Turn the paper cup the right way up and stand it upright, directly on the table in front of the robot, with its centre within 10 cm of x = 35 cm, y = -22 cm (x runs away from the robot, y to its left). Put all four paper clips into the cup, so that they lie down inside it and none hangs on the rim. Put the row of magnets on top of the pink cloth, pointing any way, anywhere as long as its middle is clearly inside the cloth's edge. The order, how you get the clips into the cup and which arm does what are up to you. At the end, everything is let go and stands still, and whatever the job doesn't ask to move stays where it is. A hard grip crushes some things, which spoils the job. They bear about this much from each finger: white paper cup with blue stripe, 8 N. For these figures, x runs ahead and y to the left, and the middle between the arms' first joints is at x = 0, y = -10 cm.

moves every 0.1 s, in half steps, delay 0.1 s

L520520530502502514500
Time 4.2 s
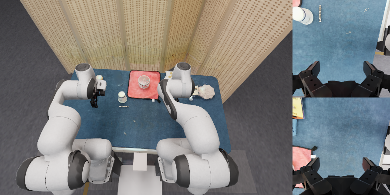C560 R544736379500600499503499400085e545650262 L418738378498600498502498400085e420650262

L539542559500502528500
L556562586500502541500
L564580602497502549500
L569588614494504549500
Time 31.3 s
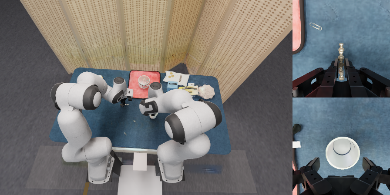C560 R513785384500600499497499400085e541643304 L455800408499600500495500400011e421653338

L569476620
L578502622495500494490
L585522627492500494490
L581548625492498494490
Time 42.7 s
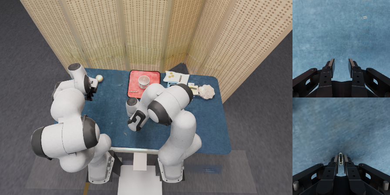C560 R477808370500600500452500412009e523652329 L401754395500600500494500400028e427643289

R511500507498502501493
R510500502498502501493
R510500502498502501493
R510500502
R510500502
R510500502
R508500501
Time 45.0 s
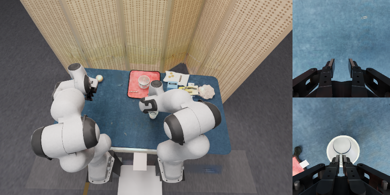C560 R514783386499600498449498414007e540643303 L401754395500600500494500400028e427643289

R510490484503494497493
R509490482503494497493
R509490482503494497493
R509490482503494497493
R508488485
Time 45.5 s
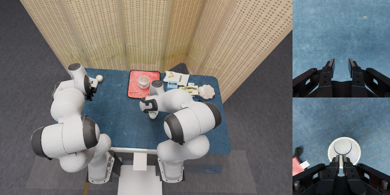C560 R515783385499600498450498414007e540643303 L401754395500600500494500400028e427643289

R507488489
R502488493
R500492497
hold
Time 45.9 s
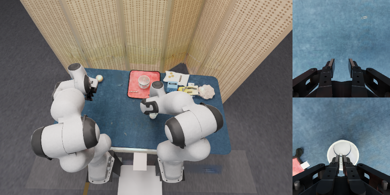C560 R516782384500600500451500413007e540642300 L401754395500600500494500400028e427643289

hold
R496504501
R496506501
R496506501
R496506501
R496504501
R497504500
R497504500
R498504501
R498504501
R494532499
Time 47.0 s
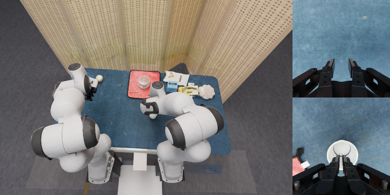C560 R516781383500600500451500413007e540642299 L401754395500600500494500400028e427643289

R490560498
R490572501
R493576501
R496560501
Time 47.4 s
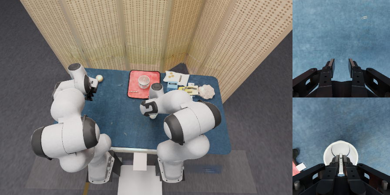C560 R515787383500600499452499412007e539643305 L401754395500600500494500400028e427643289

R498542504
R499522508504504502493
R499508511506504501493
R500500513506504501493
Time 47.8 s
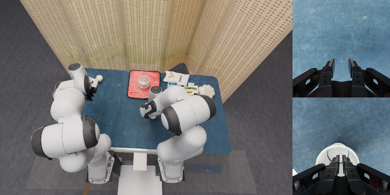C560 R515795381500600497453498412007e538644313 L401754395500600500494500400028e427643289

R502496512506504501493
R502496512506506501493
R502496512506506501493
R502496512506504501493
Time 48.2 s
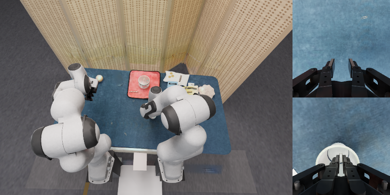C560 R514795382500600498453498412007e538644314 L401754395500600500494500400028e427643289

R502498509
R502498506
R504500502
R504500499
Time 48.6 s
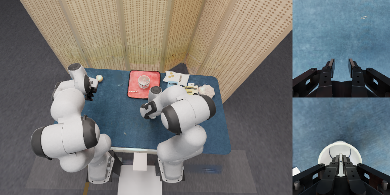C560 R514794383500600500451500413007e538644314 L401754395500600500494500400028e427643289

hold
hold
hold
hold
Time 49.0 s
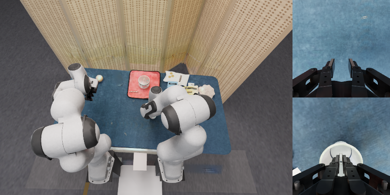C560 R515794383500600500451500413007e538644314 L401754395500600500494500400028e427643289

R500496497500500500514
R502492499
R502470499
R502448499500500500494
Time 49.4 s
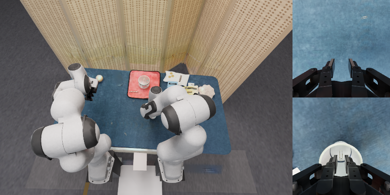C560 R514794383500600500451500413018e538644313 L401754395500600500494500400028e427643289

R502420499500500500491
R500396497500500500491
R473408520498472501516
R444430542500444503516
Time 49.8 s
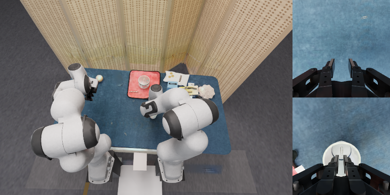C560 R515788384502600500452501412011e539643308 L401754395500600500494500400028e427643289

R418460561498422504515
R400484570495412504500
R395500574493408501500
R395510580492404499500
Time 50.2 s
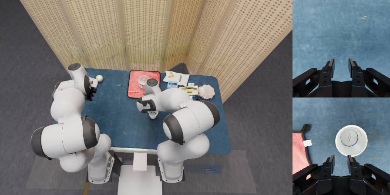C560 R506780392500600504486504401027e538643306 L401754395500600500494500400028e427643289

R397514583490404498500
R398514587490404498500
R400512589490404498500
R400510589493404498500
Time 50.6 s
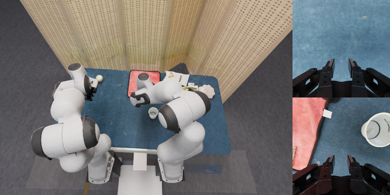C560 R493781403500600503533503406027e534646319 L401754395500600500494500400028e427643289

R401528587493404498500
R401546585493404498500
R422576565493426498500
R443598547493448498500
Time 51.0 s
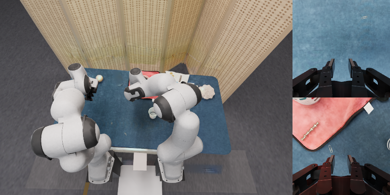C560 R480784414499600503572502431027e530652332 L401754395500600500494500400028e427643289

R463590531495468497500
R475570523496478498500
R483536520499486498500
R487510519502490499500
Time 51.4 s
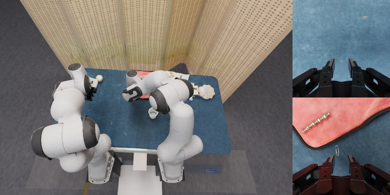C560 R475798417499600499582500443027e527659344 L401754395500600500494500400028e427643289

R491494518502492499500
R493488516502494499500
R495490512502494499500
R496492511500494497500
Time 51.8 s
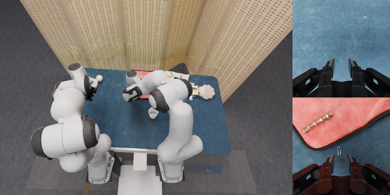C560 R474799418499600500583500445027e526661345 L401754395500600500494500400028e427643289

R496494508
R498496504
hold
hold
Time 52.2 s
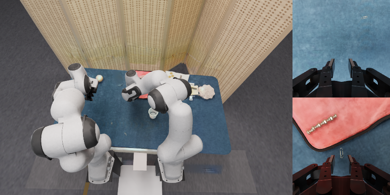C560 R474798420500600501585500447027e525661345 L401754395500600500494500400028e427643289

hold
hold
hold
hold
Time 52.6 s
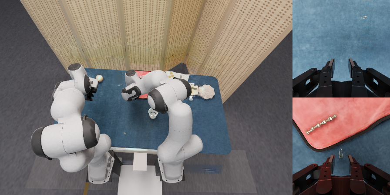C560 R474798420501600500585499447027e525661345 L401754395500600500494500400028e427643289

hold
R497518500500494503500
R497532500500486503500
R497540500500484503500
R495544504500488503500
R496540508503494503500
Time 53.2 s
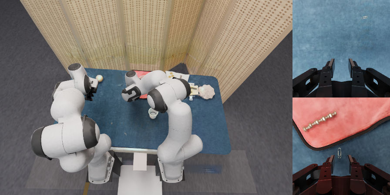C560 R474801418501600498588498452027e524662346 L401754395500600500494500400028e427643289

R496530511
R497522513
R499518511
R498514510
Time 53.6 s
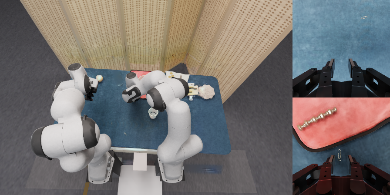C560 R474806418500600497588498453027e524665349 L401754395500600500494500400028e427643289

R498512510
R498510510
R498510510506498501500
R498510510506498501500
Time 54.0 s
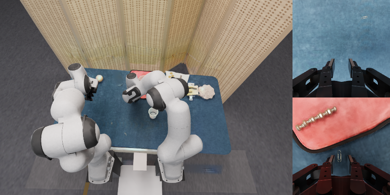C560 R474807418500600497588498453027e523665350 L401754395500600500494500400028e427643289

R498508510506498501500
R498508510506498501500
R498508510506496501500
R498508510506496501500
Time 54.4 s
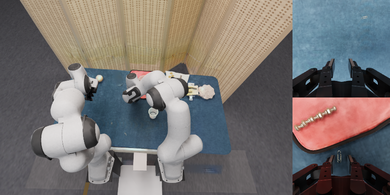C560 R474808418500600497588498453027e523666350 L401754395500600500494500400028e427643289

R498508510506498501500
R498508510506498501500
R498510510506498501500
R498510510506498501500
R496510511506498501500
R496510511506498501500
R498510510506498501500
R498510510506498501500
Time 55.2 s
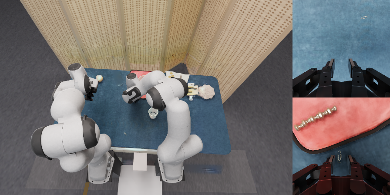C560 R474808418500600497588499453027e523666350 L401754395500600500494500400028e427643289

R499508508
R501508507
R501508507
R502508506
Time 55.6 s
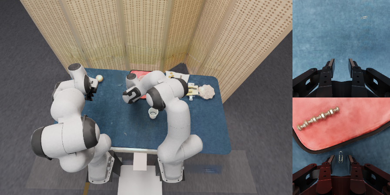C560 R474808419500600498589499454027e523666351 L401754395500600500494500400028e427643289

R502508506
R502508506
R501508504
R501508504
R501508504
R501508504
R501508504
R501508504503502500473
R501508504503502500473
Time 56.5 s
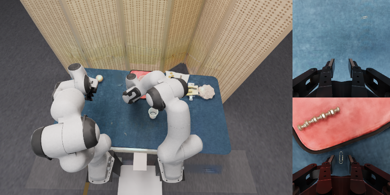C560 R474808419500600499589499455026e523666351 L401754395500600500494500400028e427643289

R501508504503502500474
R504508502502502499490
R506508501500502500493
R506508501500502500493
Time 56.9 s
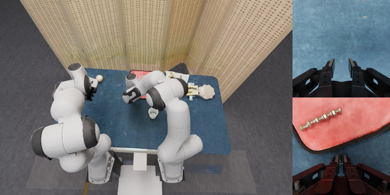C560 R473808420500600499589500455007e523666350 L401754395500600500494500400028e427643289

R506508501500502500493
R506508501
R506508501
R506508501
R506508501
R506464501
R506420501
R513376494
R522340482
R550338448
R575354415
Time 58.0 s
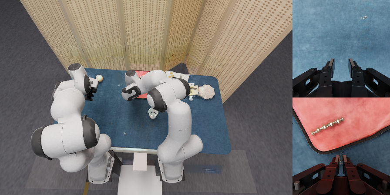C560 R473797423500600502589501454007e525662346 L401754395500600500494500400028e427643289

R605400382
R624440358494502499493
R633468348494502499493
R632480349
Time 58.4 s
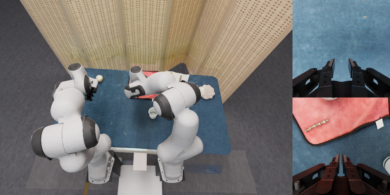C560 R485783414500600501589500454007e531651331 L401754395500600500494500400028e427643289

R630484353
R628482357
R619484367
R609486378
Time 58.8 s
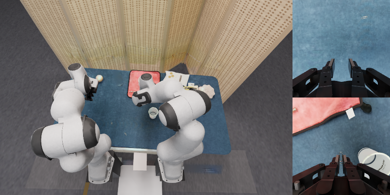C560 R501784398500600499589499454007e536645317 L401754395500600500494500400028e427643289

R586488400
R566488419
R541488443
R525490458
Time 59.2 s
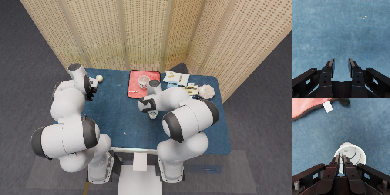C560 R512783387501600499589499454007e539643306 L401754395500600500494500400028e427643289

R517490467
R515492472
R515492472
R515492472
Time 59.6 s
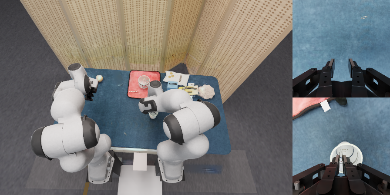C560 R513783386501600499589499454007e539643303 L401754395500600500494500400028e427643289

R515490474
R510488481
R505488491
R497490497
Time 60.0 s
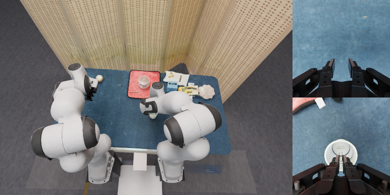C560 R515783383499600499588500453007e539642300 L401754395500600500494500400028e427643289

R496496501
R495500504
R497504503
R498504504
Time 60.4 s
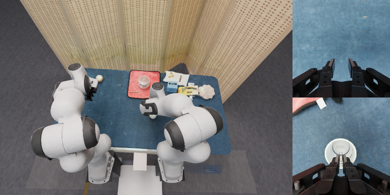C560 R515782382500600501589501454007e540642297 L401754395500600500494500400028e427643289

R498504504
R497504503
R497504503
R497504503
R497504503
R497504505
R497504505
R496530508
R495556509
